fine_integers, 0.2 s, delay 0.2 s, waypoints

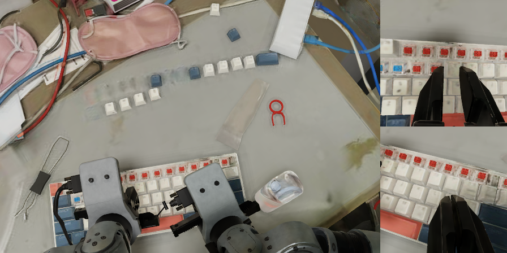R 208 -44 42, 67 16 -73, 15 -99 -9, 0. L 241 57 38, 54 -19 -82, -14 -98 14, 15. Camera 118 -5 715, 27 -9 -96, -31 -95 0
20754,-4388,4186,-27937,-1566,-10979,0,24116,5675,3765,28384,-1413,8637,1504

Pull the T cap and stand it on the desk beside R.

20498,-4520,3792,-28150,-1734,-10693,0,24116,5675,4165,28404,-1397,8708,340
